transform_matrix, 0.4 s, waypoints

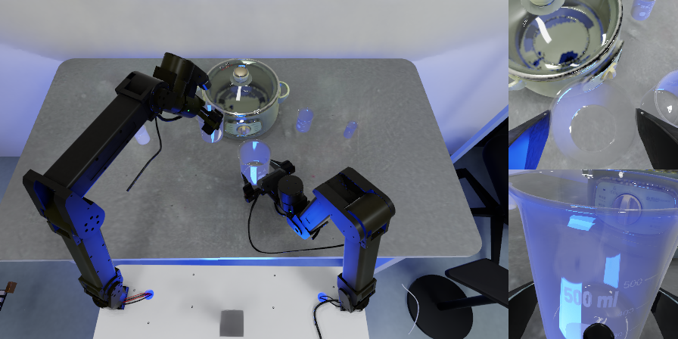R 356 -58 60, 79 55 -25, 57 -82 0, 87. L 425 68 232, 44 -39 -80, -69 -73 -2, 73. Camera -90 -47 859, 48 -1 -87, 1 -100 1
right matrix: 0.203 0.572 0.795 0.356 0.148 -0.820 0.553 -0.058 0.968 0.005 -0.251 0.060; gripper: 0.087
left matrix: 0.575 -0.687 0.444 0.425 -0.563 -0.726 -0.395 0.068 0.594 -0.023 -0.804 0.232; gripper: 0.073

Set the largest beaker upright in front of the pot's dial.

right matrix: 0.192 0.598 0.778 0.356 0.155 -0.801 0.578 -0.040 0.969 0.010 -0.246 0.064; gripper: 0.077
left matrix: 0.565 -0.684 0.461 0.394 -0.538 -0.729 -0.423 0.014 0.626 -0.009 -0.780 0.261; gripper: 0.062
